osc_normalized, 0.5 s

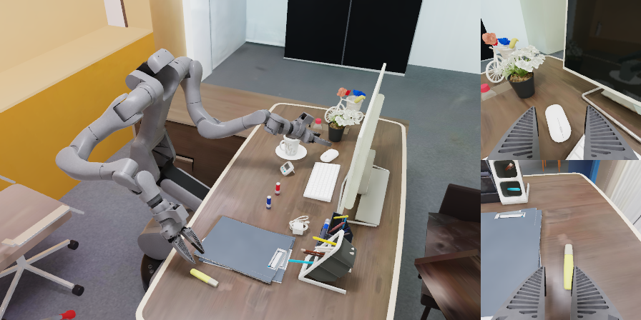R 376 -503 78, 65 -11 -75, -18 -98 -1, 49. L 666 373 132, 60 63 -49, 72 -69 0, 89. Camera 901 -1460 1240, -29 77 -56, 94 35 0

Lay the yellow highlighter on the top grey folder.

[-0.023, -0.091, -0.003, -0.002, 0.019, -0.041, 0.16, 0.000, 0.000, 0.000, 0.000, 0.000, 0.000, -0.49]
